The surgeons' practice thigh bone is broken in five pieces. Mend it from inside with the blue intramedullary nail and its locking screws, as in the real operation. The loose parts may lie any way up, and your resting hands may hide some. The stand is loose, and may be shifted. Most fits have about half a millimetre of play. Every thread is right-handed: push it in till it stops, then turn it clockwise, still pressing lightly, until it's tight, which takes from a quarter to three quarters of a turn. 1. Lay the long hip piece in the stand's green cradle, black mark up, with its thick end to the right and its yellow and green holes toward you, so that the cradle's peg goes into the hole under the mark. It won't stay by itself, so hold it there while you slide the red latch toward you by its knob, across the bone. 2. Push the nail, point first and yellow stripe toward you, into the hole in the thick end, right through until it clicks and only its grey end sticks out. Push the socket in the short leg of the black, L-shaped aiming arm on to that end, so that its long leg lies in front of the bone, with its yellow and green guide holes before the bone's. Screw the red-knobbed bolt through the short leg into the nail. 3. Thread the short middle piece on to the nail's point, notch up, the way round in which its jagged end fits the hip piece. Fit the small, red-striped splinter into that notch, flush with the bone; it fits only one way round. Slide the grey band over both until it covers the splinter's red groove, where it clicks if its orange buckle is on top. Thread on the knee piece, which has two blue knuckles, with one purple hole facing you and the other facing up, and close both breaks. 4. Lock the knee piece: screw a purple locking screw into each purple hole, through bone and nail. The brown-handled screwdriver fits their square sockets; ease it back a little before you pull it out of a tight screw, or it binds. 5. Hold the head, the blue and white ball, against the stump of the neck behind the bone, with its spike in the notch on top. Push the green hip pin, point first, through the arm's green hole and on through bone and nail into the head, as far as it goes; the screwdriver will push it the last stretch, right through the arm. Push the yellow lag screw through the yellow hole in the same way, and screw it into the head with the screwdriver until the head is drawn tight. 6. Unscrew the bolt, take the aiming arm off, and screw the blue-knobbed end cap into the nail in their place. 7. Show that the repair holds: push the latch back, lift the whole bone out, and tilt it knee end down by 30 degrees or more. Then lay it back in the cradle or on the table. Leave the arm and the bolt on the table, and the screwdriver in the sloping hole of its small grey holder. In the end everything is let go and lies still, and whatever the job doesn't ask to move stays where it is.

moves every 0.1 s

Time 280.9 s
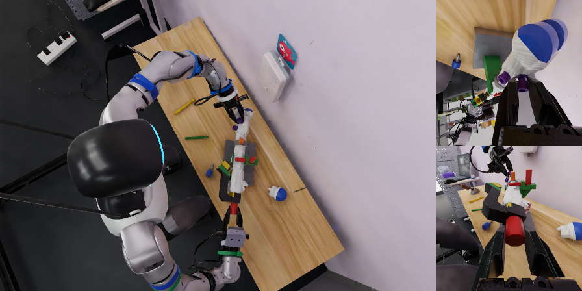C575 R512743269508514599599507491022e480704218 L518737334540572444591473531015e471675347

L501503500
L501503501
L501503500
L501503500
L501503500
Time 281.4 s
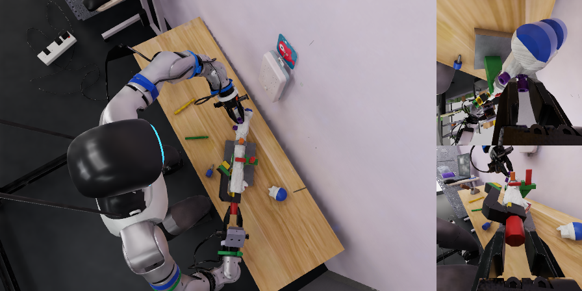C575 R512743269508514599599507491022e480704218 L518737334540572444591472529015e471675347

L501503500
L501503500
L501503500
L501503500
L501503500
L501503500
L501503500500499501514
L501503500500499501513
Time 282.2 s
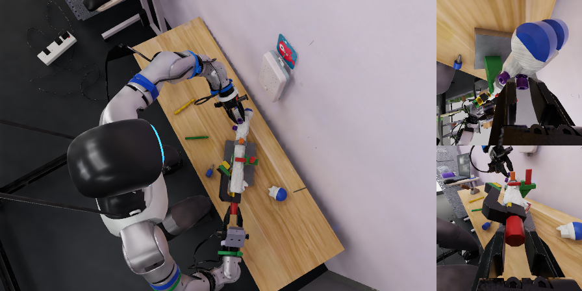C575 R512743269508514599599507491022e480704218 L518737334540572444591472529022e471675347

L501503500500499501509
L499504501
L499503500
L499503500
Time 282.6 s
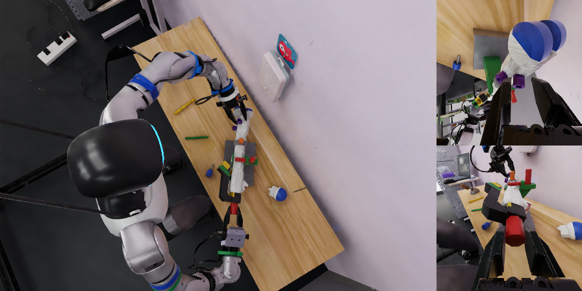C575 R512743269508514599599507491022e480704218 L518737334540573444591472529027e471674347

L497500500496479504500
L496496500493459507500
L495493499490446509500
L491496498489444511500
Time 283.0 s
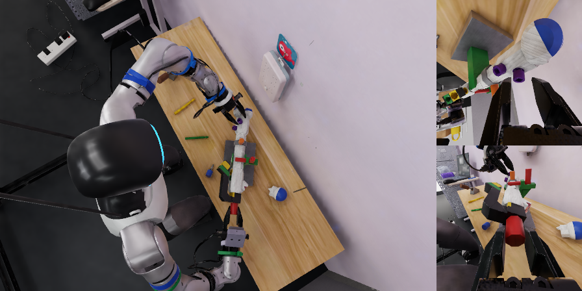C575 R512743269508514599599507491022e480704218 L518735335558572461570481569027e468665350

L493499497486444512500e482488509
L495499498485444513500e486497507
L502495498484445511500
L503494494482446511500
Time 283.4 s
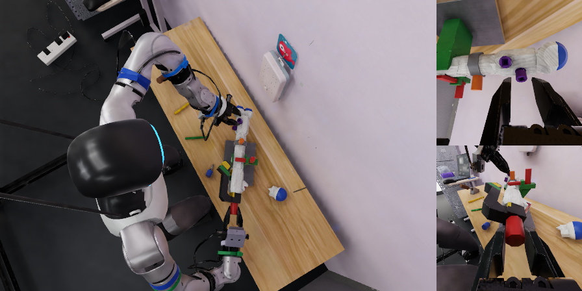C575 R512743269508514599599507491022e480704218 L517734335563577492512500599027e465662352

L500497498481445512500
L500497498479445511500
L502495499477445509500
L503494499476445508500
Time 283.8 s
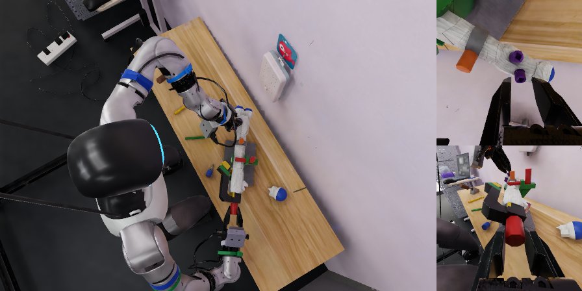C575 R512743269508514599599507491022e480704218 L516734335550586512449518584027e468665351

L503494500474445507500
L504494500474445506500e501516498
L504493502474445504500e499517499
L503494501473446503500
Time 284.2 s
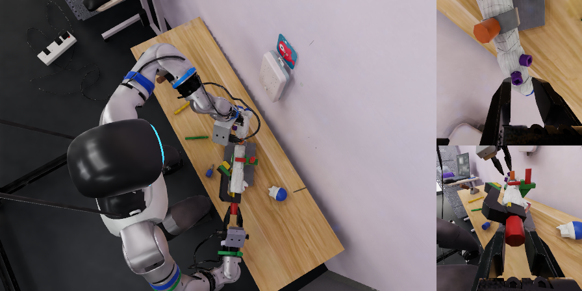C575 R512743269508515599599507491022e480704218 L515735335532594512408528529027e468671350

L505492500473446500500
L504493499473446500500
L505492499473445497500
L506491499473445496500
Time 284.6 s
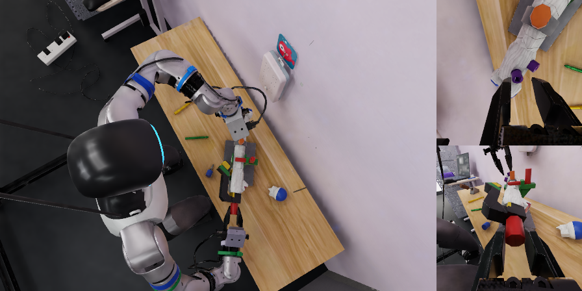C575 R512743269508515599599507491022e480704218 L515735335526597502412525460027e467677349

L506490500474445494500
L506490500475445493500
L507489501477444492500
L506488504479444492500
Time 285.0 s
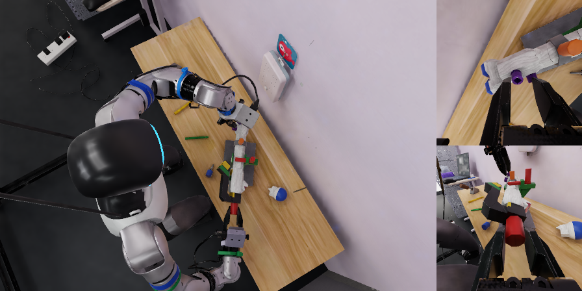C575 R512743269508515599599507491022e480704218 L516735334534594496458511410027e464689344

L504489504480444491500
L500491501479445492500
L501490498480445490500
L503488501482443489500
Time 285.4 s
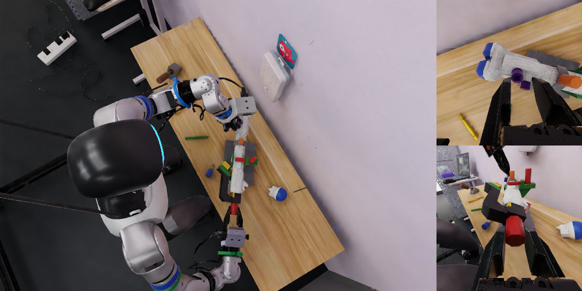C575 R512743269508515599599507491022e480704218 L516736333542591502522492403028e461702334

L503490503484442491500e484524471
L505489507488442492500e490519469
L504490505493462494500
L503492503498482496500
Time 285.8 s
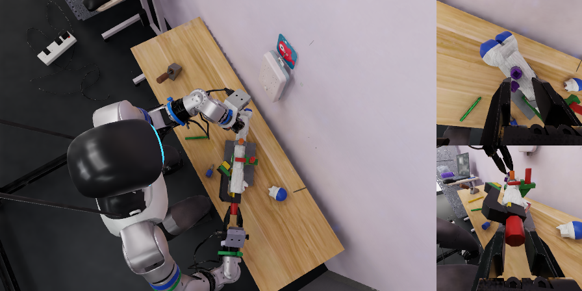C575 R512743269508515599599507491022e480704218 L517734333543589514570477432028e458708325

L500494507502495498500
L501496501
L501496500
L501496500
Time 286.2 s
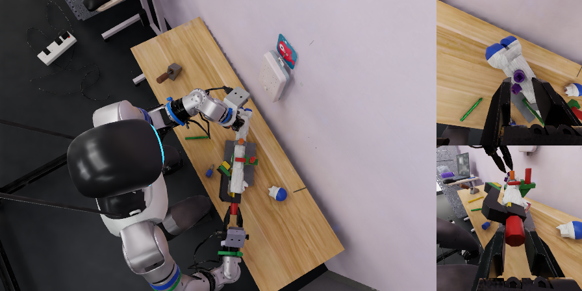C575 R512743269508515599599507491022e480704218 L517733334543589517571477434028e458708325

L501497500
hold
hold
hold
L501503501
